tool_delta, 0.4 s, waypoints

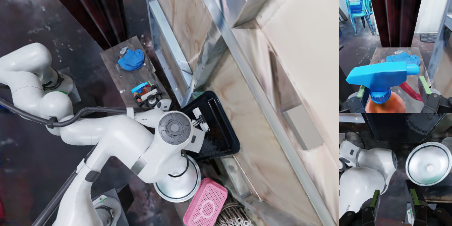R 12 743 32, 0 100 0, 48 0 -88, 50. L -150 1024 317, -51 26 82, 85 0 52, 78. Camera 1188, 0 99 16, 100 0 0

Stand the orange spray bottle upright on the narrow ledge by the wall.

R503556501500500500499 L494495481479489507507
